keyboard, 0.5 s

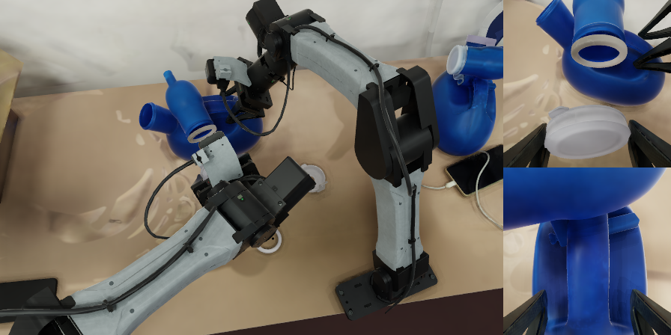R -30 683 457, -63 77 -15, -21 1 98, 67. L -44 634 285, -37 60 71, 84 -11 53, 62. Camera 803, 2 91 42, 100 -3 0

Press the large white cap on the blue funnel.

R> f1 x4 L> x41
